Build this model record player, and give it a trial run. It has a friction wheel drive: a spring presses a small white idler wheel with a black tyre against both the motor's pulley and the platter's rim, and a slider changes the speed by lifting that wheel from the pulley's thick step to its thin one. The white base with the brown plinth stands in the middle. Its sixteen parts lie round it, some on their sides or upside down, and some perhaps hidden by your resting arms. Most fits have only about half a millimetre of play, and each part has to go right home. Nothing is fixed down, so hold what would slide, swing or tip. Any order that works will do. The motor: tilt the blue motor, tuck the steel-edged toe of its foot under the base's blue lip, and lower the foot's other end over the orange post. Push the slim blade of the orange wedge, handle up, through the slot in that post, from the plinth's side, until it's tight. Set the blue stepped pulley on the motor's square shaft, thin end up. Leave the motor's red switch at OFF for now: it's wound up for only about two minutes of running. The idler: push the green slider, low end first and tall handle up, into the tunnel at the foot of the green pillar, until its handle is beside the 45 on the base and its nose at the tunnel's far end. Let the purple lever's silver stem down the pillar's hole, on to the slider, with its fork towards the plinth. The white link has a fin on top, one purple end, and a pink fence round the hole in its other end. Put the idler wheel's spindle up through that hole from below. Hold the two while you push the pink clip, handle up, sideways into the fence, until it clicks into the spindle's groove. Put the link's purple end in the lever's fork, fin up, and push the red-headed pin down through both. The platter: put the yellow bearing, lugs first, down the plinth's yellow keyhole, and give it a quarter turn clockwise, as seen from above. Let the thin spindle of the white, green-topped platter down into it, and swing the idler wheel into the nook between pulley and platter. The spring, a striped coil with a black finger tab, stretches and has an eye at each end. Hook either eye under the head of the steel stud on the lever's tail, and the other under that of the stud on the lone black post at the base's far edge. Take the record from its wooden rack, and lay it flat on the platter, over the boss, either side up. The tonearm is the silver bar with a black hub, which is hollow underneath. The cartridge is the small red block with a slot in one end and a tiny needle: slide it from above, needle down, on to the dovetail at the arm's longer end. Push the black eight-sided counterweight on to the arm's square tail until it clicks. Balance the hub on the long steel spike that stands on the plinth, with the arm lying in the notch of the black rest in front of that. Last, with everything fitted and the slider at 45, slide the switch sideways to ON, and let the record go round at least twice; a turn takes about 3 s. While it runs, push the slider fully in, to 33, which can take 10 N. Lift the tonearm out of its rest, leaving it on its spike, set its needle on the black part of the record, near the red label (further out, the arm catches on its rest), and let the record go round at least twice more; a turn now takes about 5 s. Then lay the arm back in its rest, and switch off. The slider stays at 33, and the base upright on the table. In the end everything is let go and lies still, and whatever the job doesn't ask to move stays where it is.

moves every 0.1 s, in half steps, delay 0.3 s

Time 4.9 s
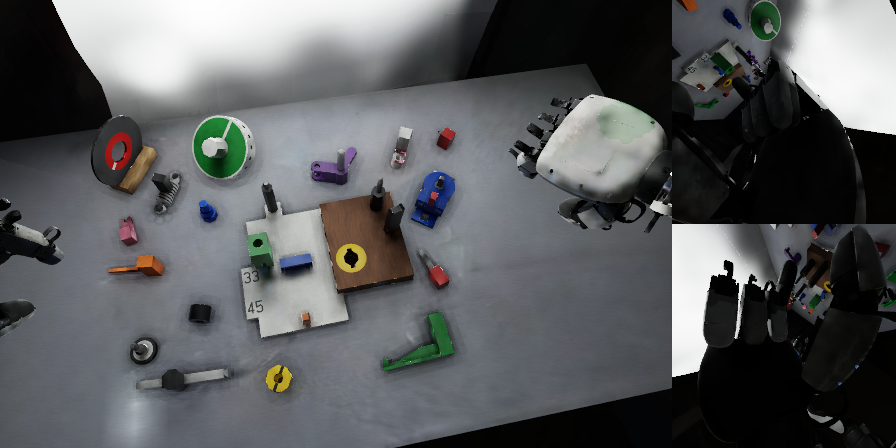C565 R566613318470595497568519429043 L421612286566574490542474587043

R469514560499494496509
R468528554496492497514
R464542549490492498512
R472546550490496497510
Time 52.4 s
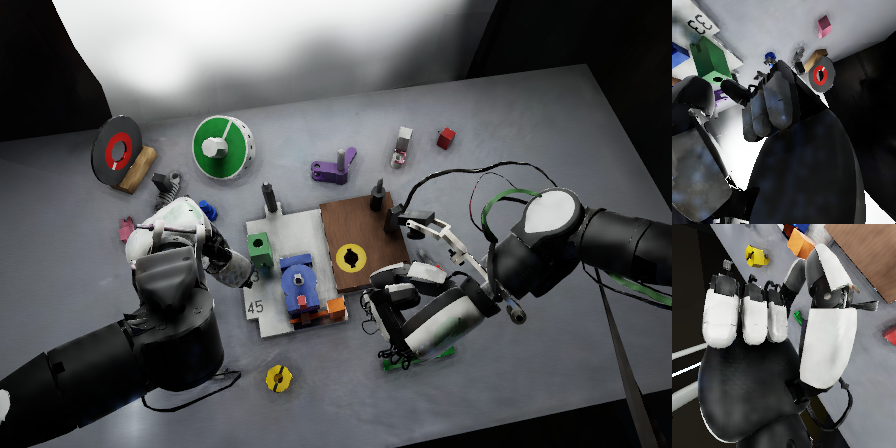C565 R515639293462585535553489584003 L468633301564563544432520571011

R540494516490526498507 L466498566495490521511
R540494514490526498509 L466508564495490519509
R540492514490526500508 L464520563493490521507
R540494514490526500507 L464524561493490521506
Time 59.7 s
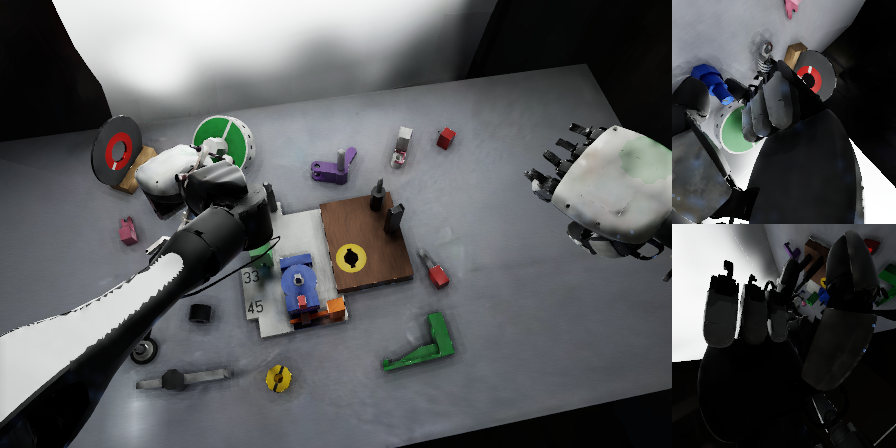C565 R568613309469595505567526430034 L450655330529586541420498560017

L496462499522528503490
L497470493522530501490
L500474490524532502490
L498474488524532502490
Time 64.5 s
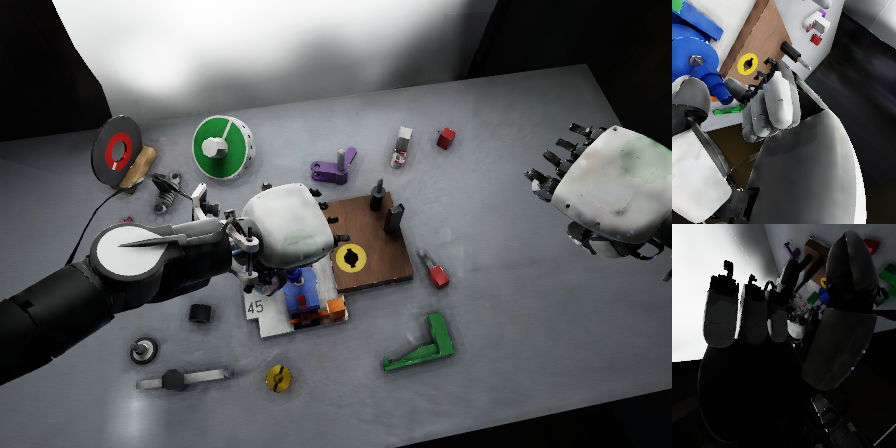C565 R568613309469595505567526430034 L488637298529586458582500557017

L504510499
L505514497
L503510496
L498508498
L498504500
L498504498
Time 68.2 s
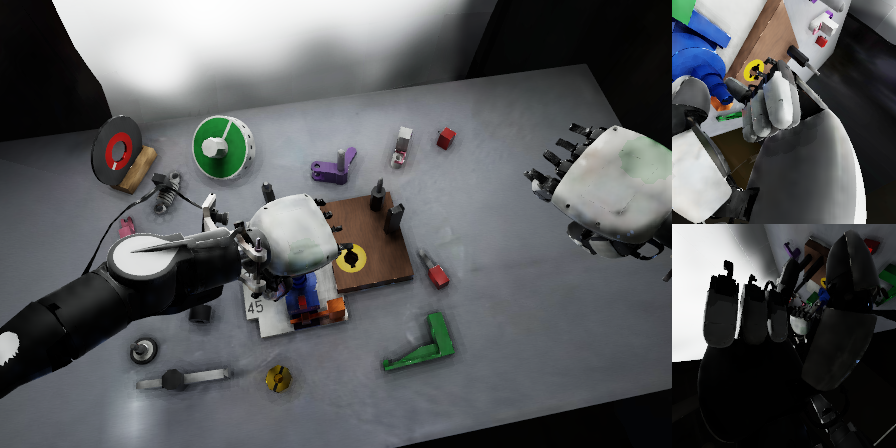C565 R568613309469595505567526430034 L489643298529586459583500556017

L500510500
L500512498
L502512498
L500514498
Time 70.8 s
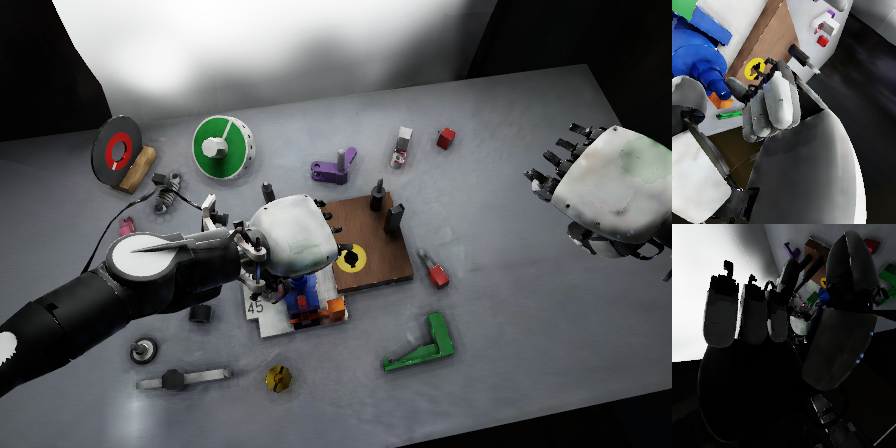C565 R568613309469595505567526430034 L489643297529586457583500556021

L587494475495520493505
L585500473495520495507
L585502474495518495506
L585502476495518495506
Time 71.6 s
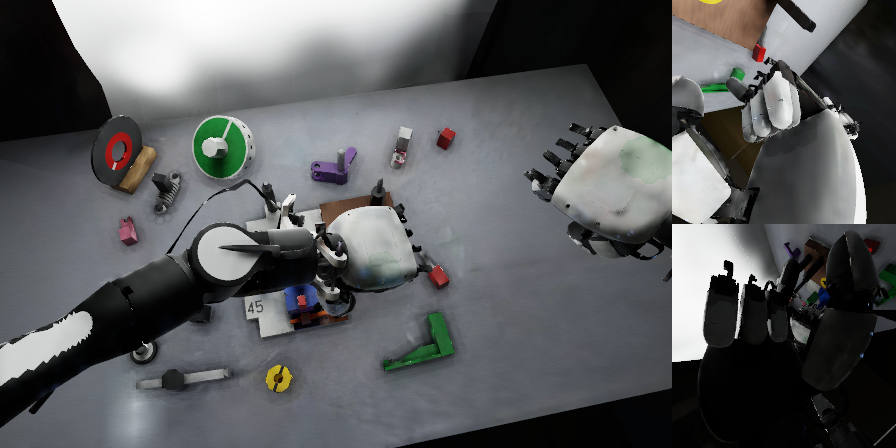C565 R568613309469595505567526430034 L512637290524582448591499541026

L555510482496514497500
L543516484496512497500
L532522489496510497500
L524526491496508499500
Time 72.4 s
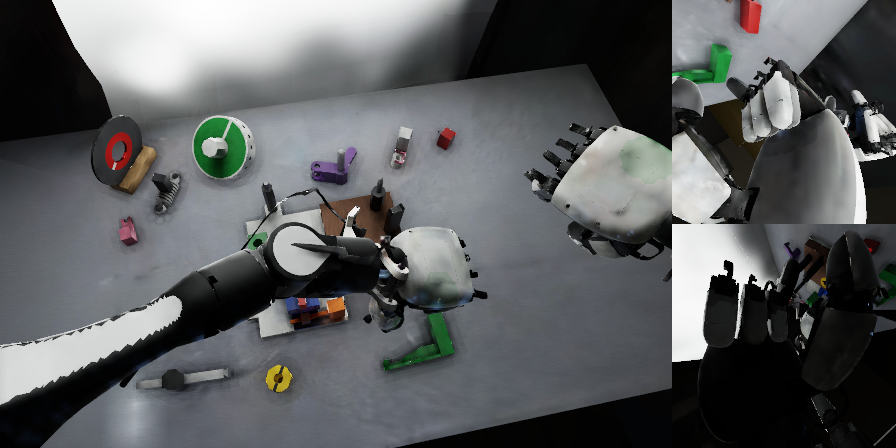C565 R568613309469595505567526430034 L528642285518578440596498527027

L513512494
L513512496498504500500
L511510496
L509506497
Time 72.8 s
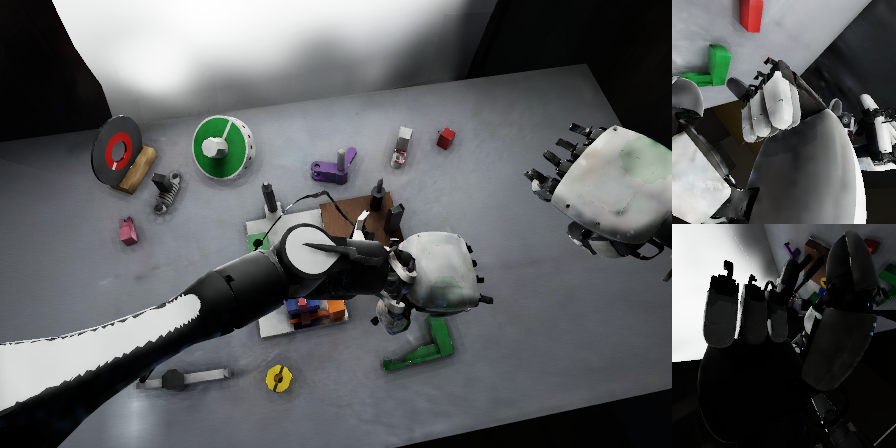C565 R568613309469595505567526430034 L531645285517577439597498525027

L504502499
hold
hold
hold
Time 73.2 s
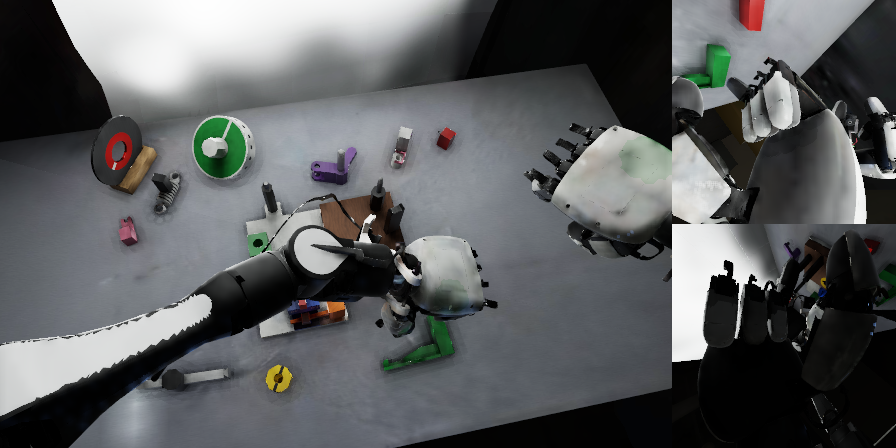C565 R568613309469595505567526430034 L533646284516577438597498523027

hold
L518516503
L530528505
L536534503
L526534500
L516530500
L506526499
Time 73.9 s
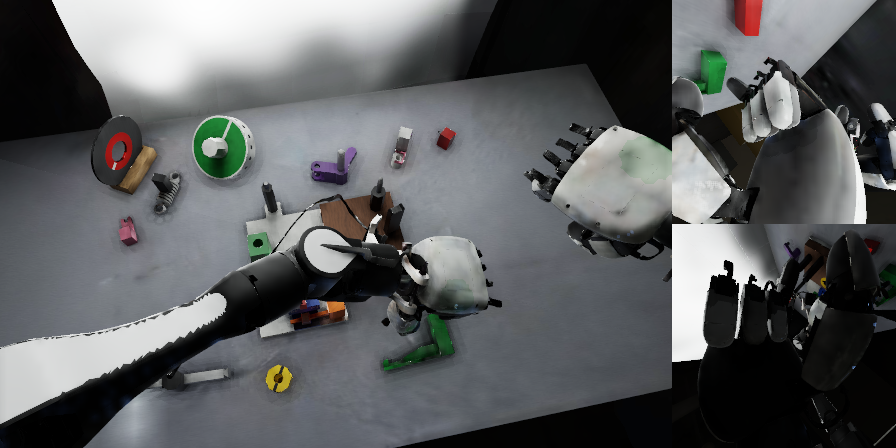C565 R568613309469595505567526430034 L536649285516577438597498523028

L504522499
L504518501
L504516499
L502516498
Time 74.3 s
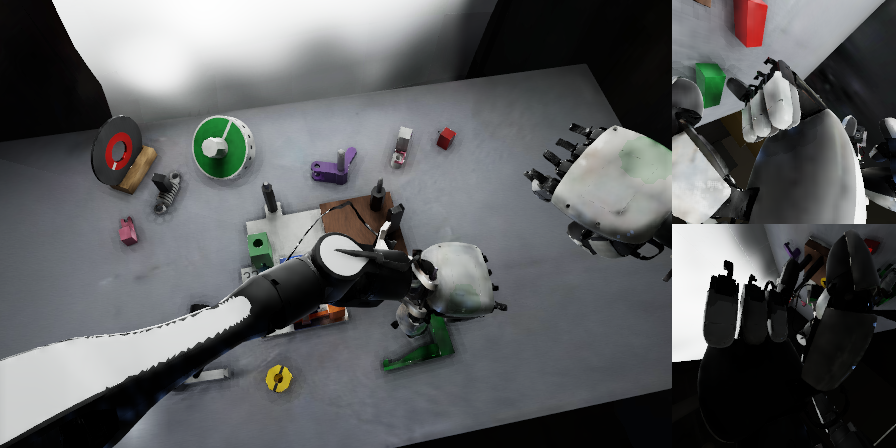C565 R568613309469595505567526430034 L539655285516577438597498523028

L500518498
L498514498
L499514496
L499514496
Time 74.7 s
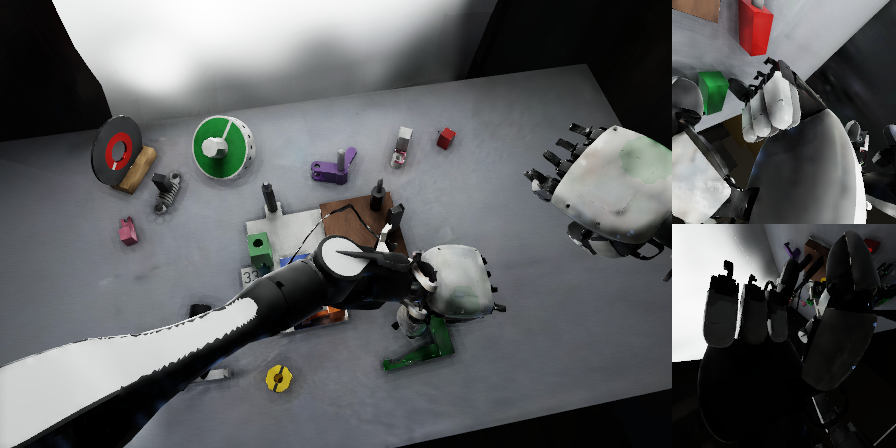C565 R568613309469595505567526430034 L539657286516577438597498523028

L499514496500502500470
L499514496500502502470
L499512494500500502483
L501510494502500502487
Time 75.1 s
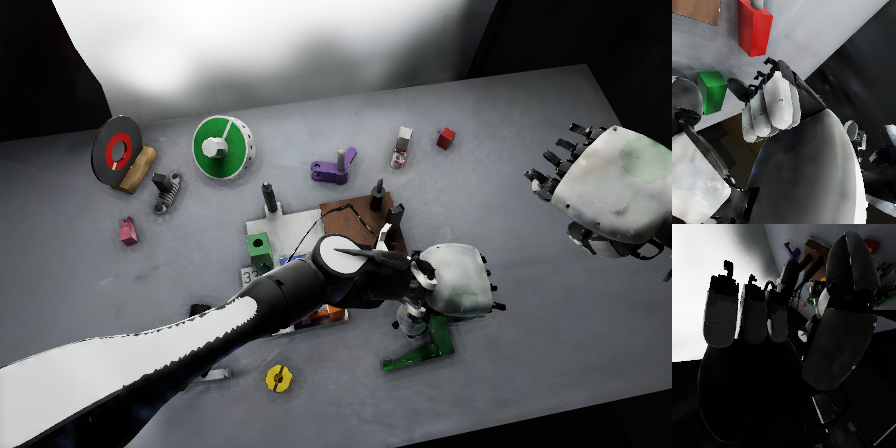C565 R568613309469595505567526430034 L539657286517576437597497523024

L499510494500500502487
L496512497500500502487
L496512497
L497510493
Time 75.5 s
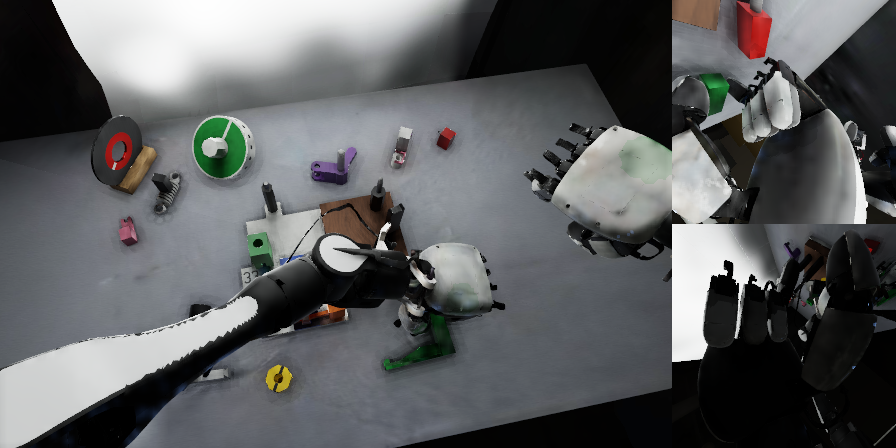C565 R568613309469595505567526430034 L539657286518576437597496523018

L499510494
L499510494
L497510493
L497510493
L497510493
L497510495
R525486508505504497500 L497486495
R550472518509508491500 L498462498504502503490
R548472517507506491500 L498460502
R554470518508508489500 L503452505515504496490
R559466521510510489500 L504444511525506496490
R544474517507508493500 L504458503517504496490
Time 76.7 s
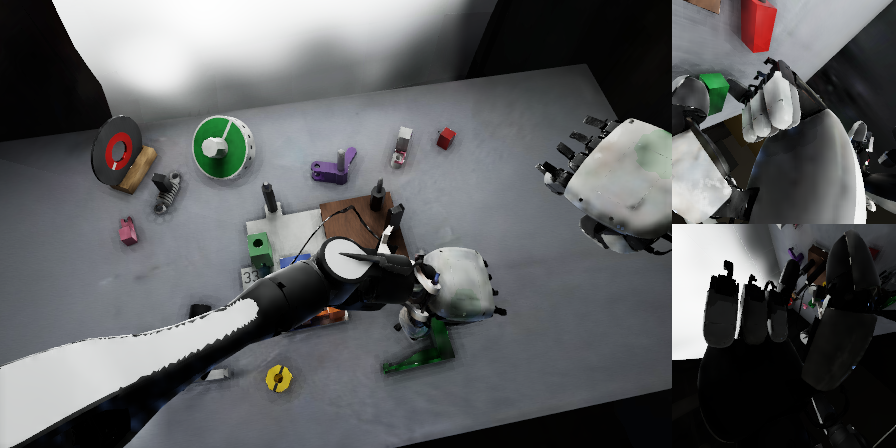C565 R571611310470595508566526430034 L539657285515577438598499522018

R523484510505504495500 L510458502521506495490
R506496503 L515456506533508495490
L523452506537510496490
L532454503535510495490
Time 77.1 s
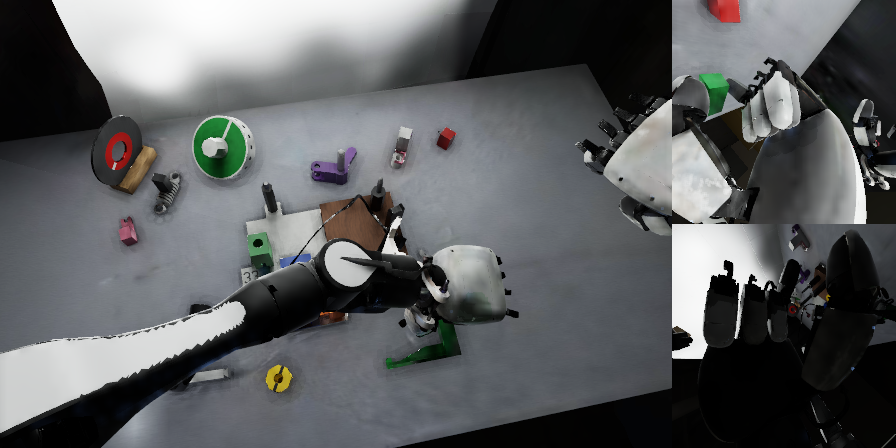C565 R581605314477596514564526427034 L540649285514584448598495518018

L538462502535512495490
L542470500535512495490
L544474501533512495490
L549478499533512497490
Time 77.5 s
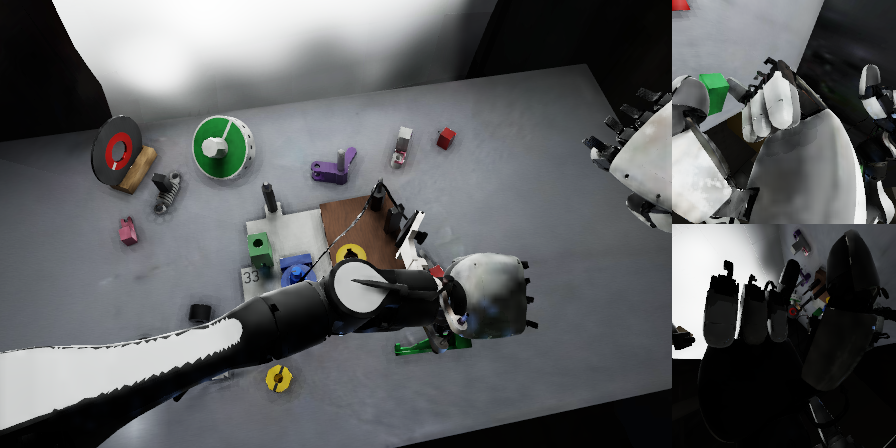C565 R582604314478596515564526427034 L544642287512595470599490509018

L550484502533512497490
L550488504535510495490
L548494503533510495490
L546498501531510497490
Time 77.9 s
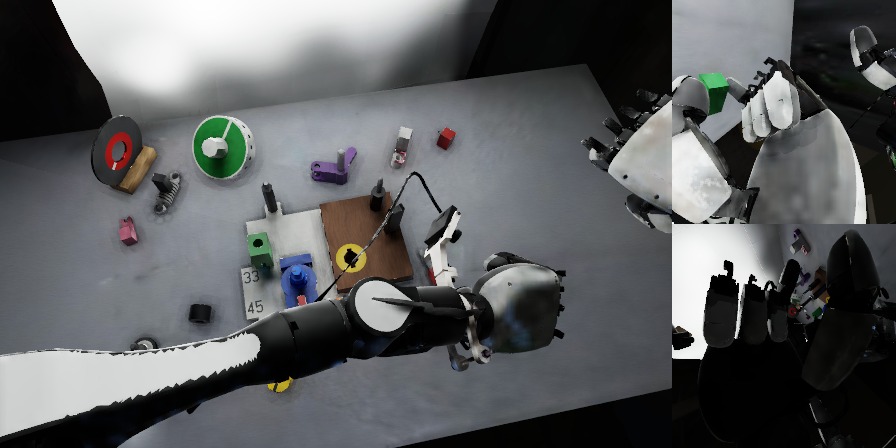C565 R582604314478596515564526427034 L552637290513599496599487498018

L550498502533512497490
L550500504533512497490
L550502506533512497490
L550504506533510495490
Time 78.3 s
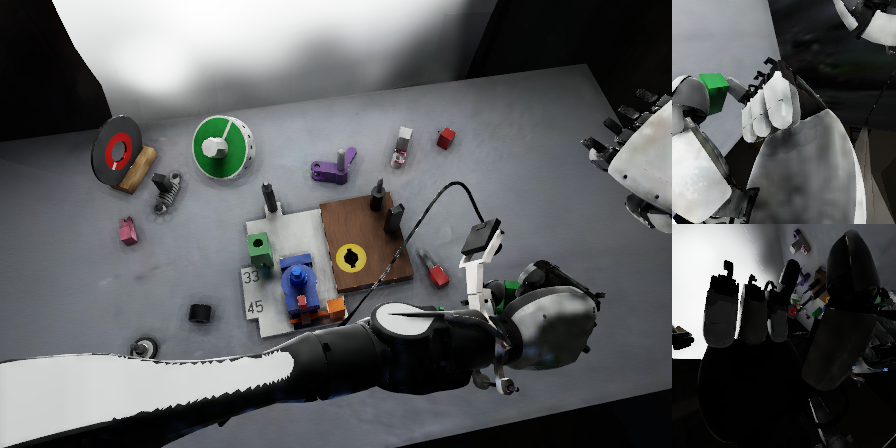C565 R582605314478596515564526427034 L561636291515597521598487487018

L550504506533510495490
L550508506533512497490
L549512508535512495490
L547514509535510495490
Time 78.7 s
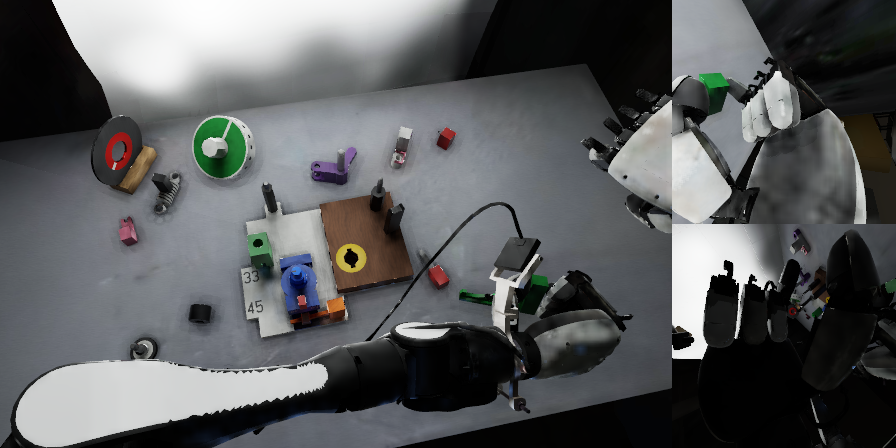C565 R582605314478596515564526427034 L568636293518589542597491478018

L530512505519504497490
L522516503517504496490
L519514507521506497490
L517518509519506497490
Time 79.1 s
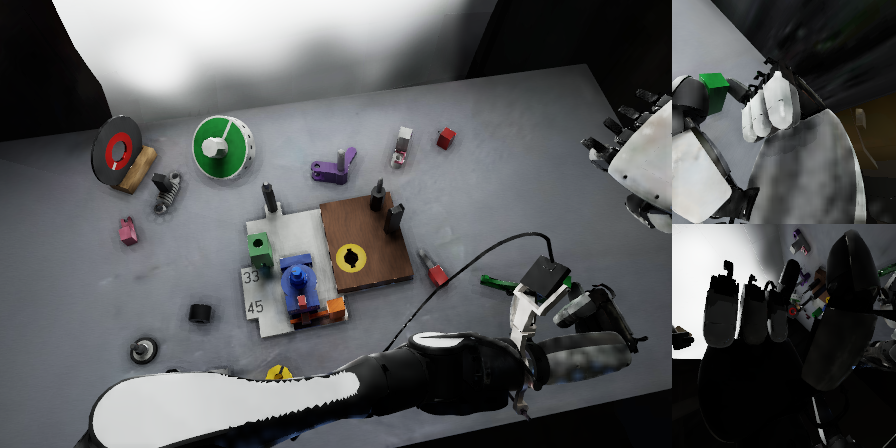C565 R582605314478596515564526427034 L577638294524575561595496468018

L511510508510504498490
L505510505
L503508505
L501508504502500498490
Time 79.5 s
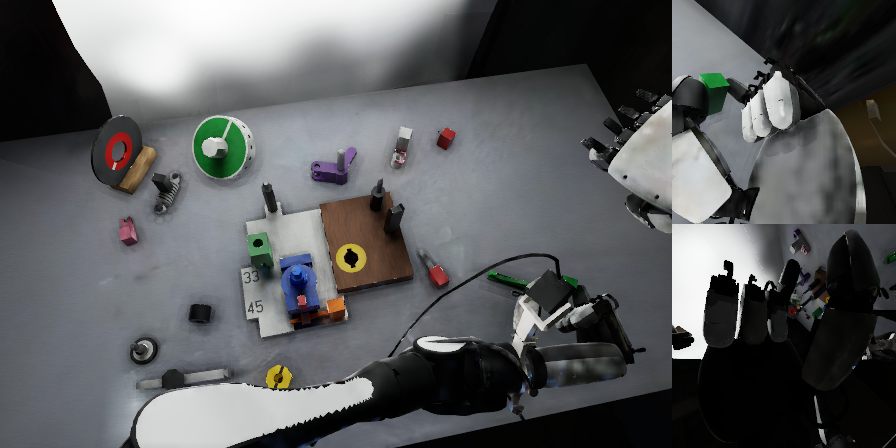C565 R582605314478596515564526427034 L581641295527567569593500464018

L503508505
L503508505505500497490
L501508504
L501504504
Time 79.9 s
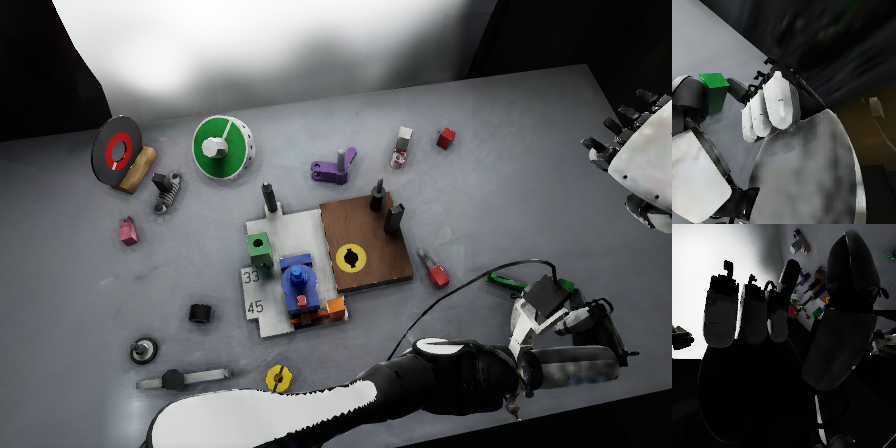C565 R582605314478596515564526427034 L581645295527566570593501464018

L501496506
L501492506
L501492504
L499492504
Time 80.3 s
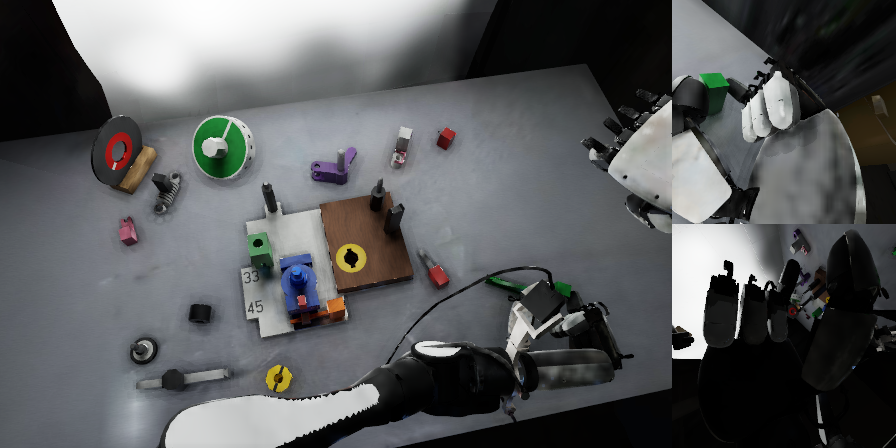C565 R582605314478596515564526427034 L581647294527564571593501463018

L499492504
L499494504
L499496504
L499496504
L502496502
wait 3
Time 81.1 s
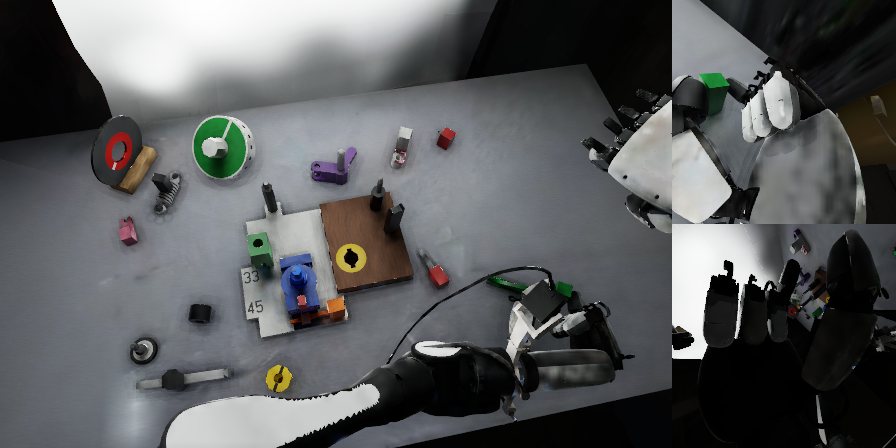C565 R582605314478596515564526427034 L582647294528564571593500463018

L498504500
L498506500
L498510500
L498514500
L500512498
L500512498
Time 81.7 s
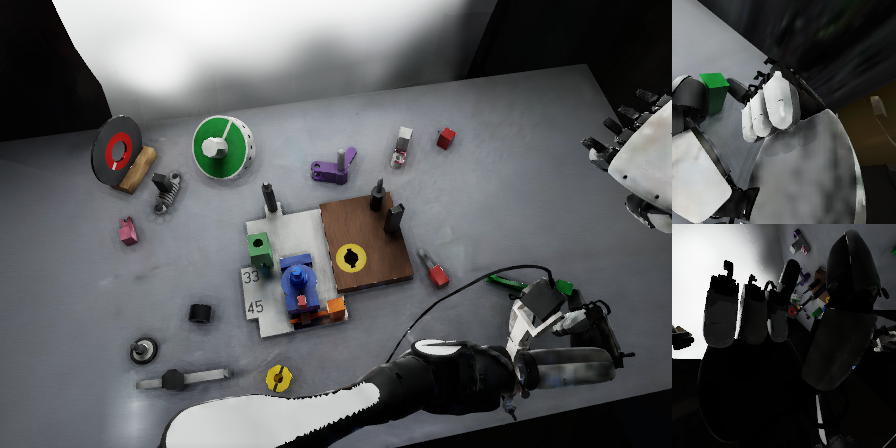C565 R582605314478596515564526427034 L582646295528564571593500463018

L501510496
L501508496
L501506496
L501506496
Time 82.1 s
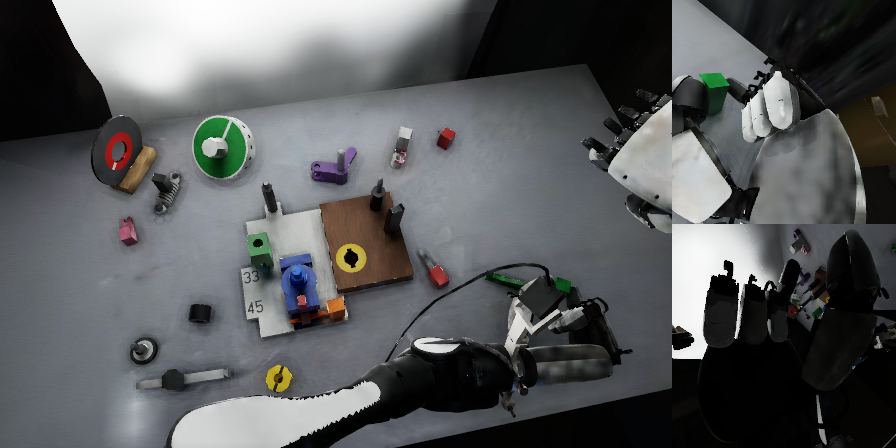C565 R582605314478596515564526427034 L581647296528563572593500464018

L501506496
L501506496
L499506496
L499504496
L499504496
L498504500
L498504500
L500500500
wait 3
L500500502500500500520
L500500502500500500520
L500500502500500500516
L500496500502500500509
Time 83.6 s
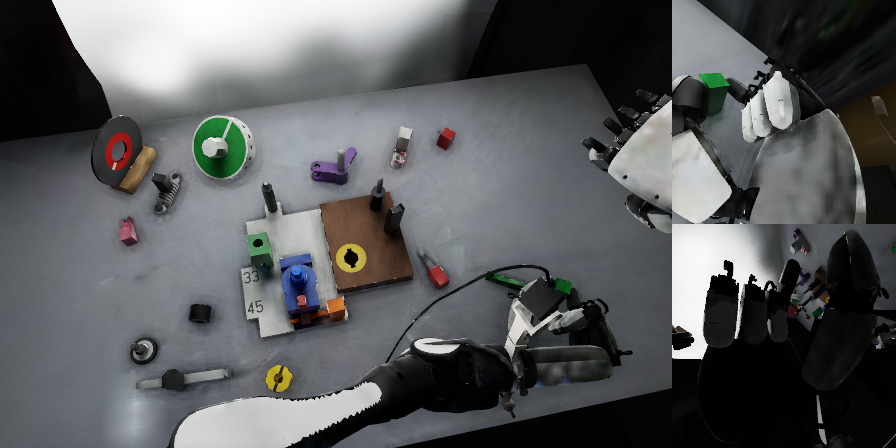C565 R582605314478596515564526427034 L582647296529563572593500463018

L502494502502500498506
L502496502502500498505
L502496500500500498505
hold
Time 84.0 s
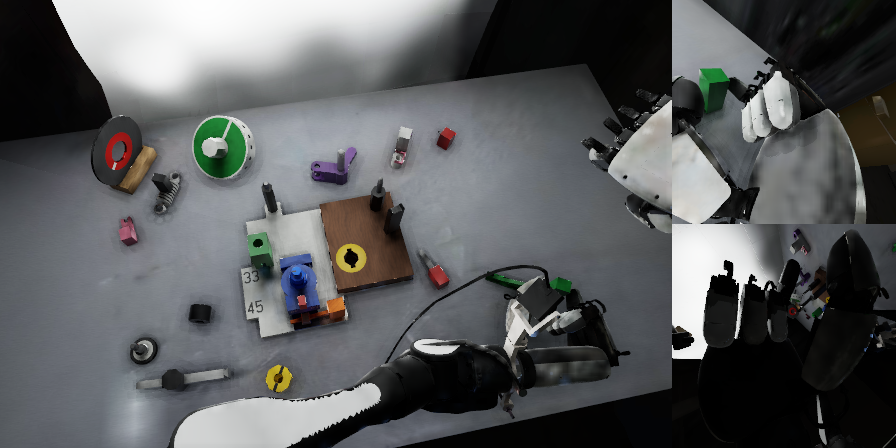C565 R582605314478596515564526427034 L581648295528564572593500464026

hold
hold
hold
hold
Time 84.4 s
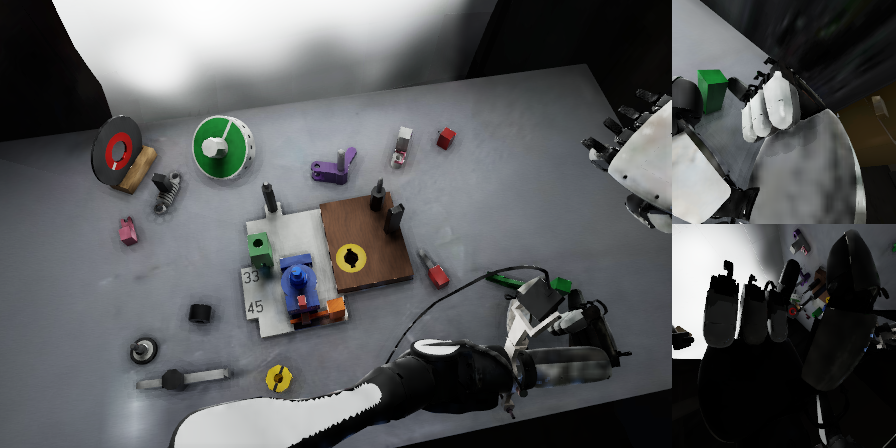C565 R582605314478596515564526427034 L582648295528564572593500464027

R505522491492490499500 L500482502
R509544483484480498500 L499462504
R519564479479472493500 L490444500498500498500
R524572477477470492500 L477428503497496495500
R519568479481472493496 L449448502491492495500
R515560480483476495500 L428474497485490492500
R513554480482478497500 L415488497481488491500
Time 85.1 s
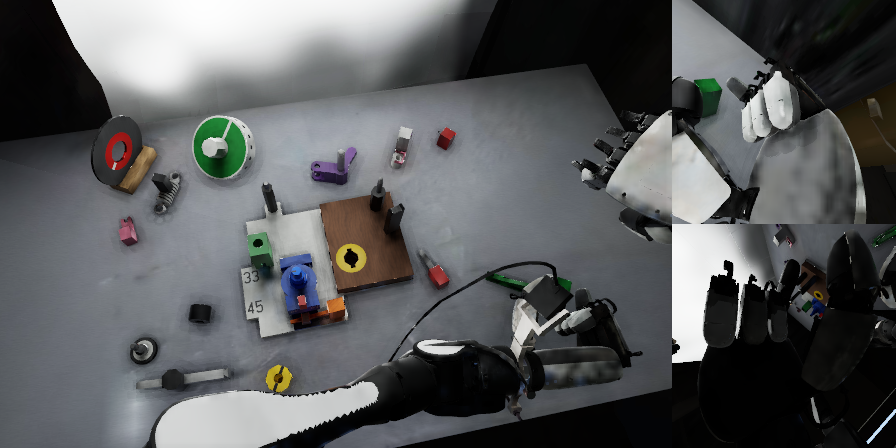C565 R582610312476597505571521433034 L582644294528565571593499464028

R510534489488486496500 L440500495486492496500
R510534489490486497500 L442496495488494496505
R510538487488482498500 L434492494485490492505
R512546486486478498500 L425486491483490489505
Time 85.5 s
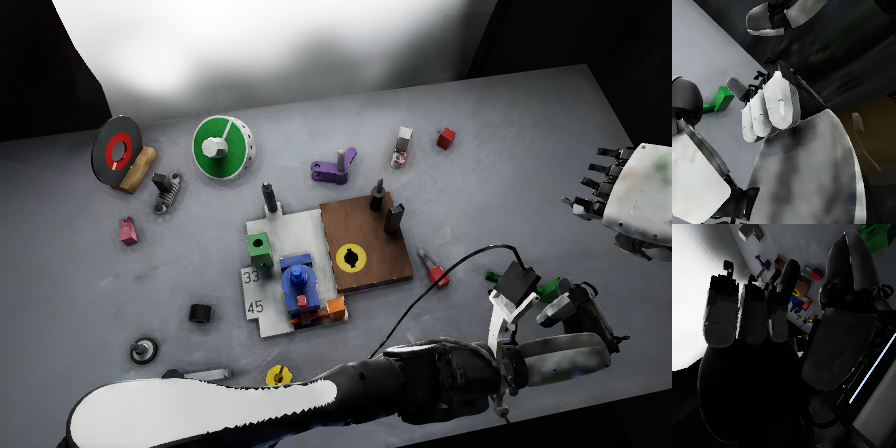C565 R585622308479597488582511444034 L570635295528570566595489472028

R510536489490486497500 L444494496489494494500
R505534491490486498500 L439494499488492496500
R506538487486482500500 L430492497483488493500
R510544489486480498500 L425488491481488489500
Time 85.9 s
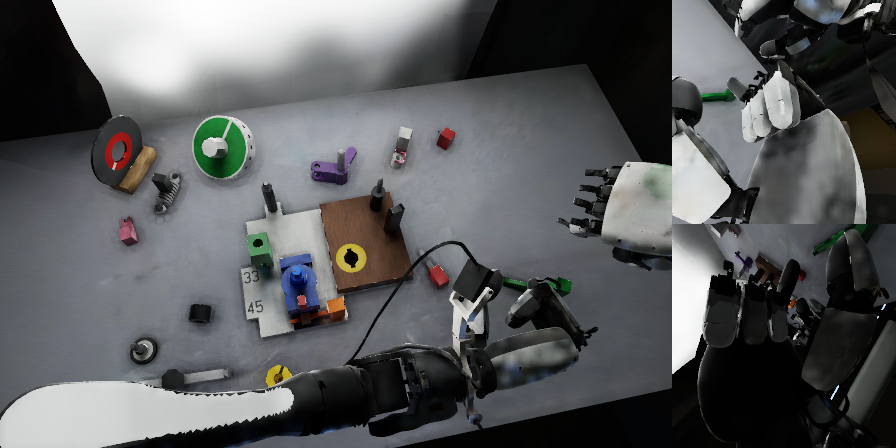C565 R587628305483596479588506453034 L559633294528574561596481479029

R505532493492488499500 L444492497489492494500
R498516498498494502500 L442492497490492497505
L432490496485490492505
L423488490481488489500
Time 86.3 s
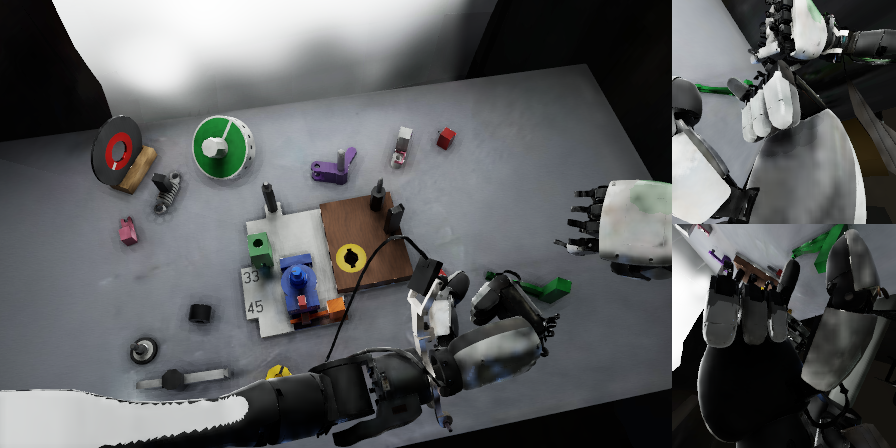C565 R589634303487594469592500462034 L549632293529579555596474487029

L441494499489492494500
L441492499488492496500
L432490498485488494500
L422486492483488491500
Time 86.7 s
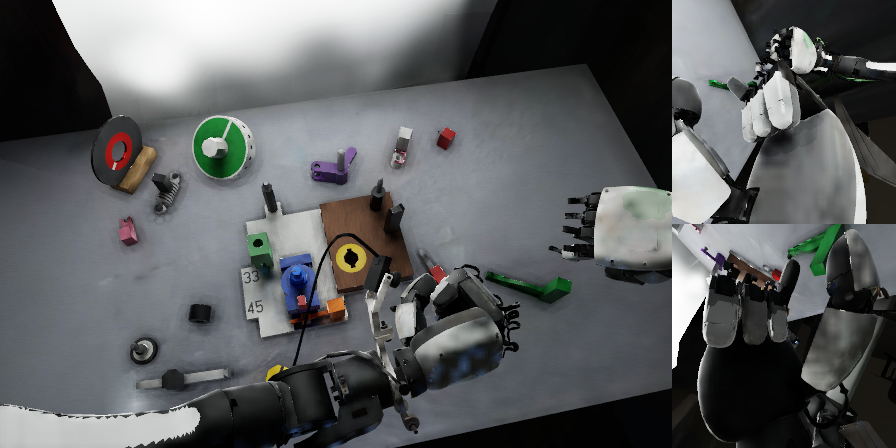C565 R588637302487594467593500464034 L536630292530582548595468497030

L442492497489492494500
L439492499489490494505
L432490498485488494505
L422486494483488491505
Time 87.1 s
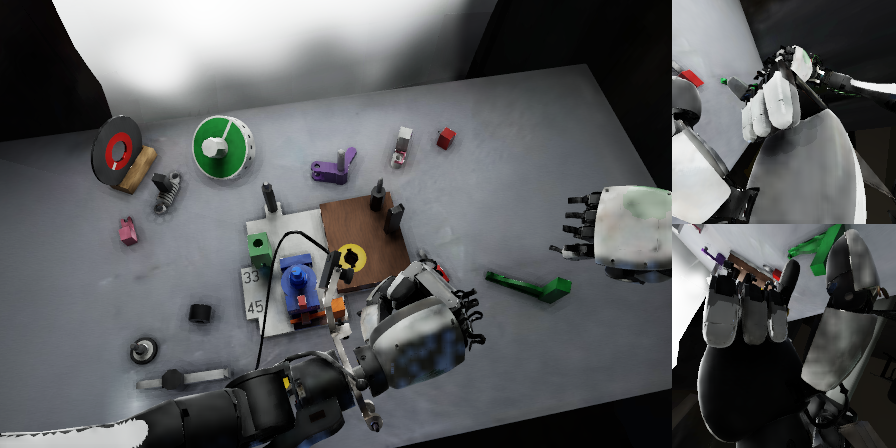C565 R588637302487594467593501464034 L527629291532585542593463505030

L441490501490490497500
L439492501490490497505
L432490496485490492500
L422488492483488491500
